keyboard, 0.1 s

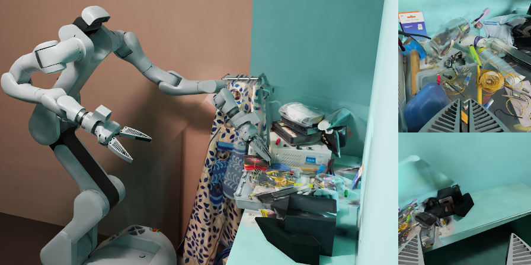R -219 615 1504, 87 38 -31, -43 28 -86, 119. L 308 776 1806, 60 72 -36, -51 -1 -86, 10. Camera 916, 0 34 94, 100 0 0

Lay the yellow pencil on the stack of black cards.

L> d4 f4 s9 e1 z15
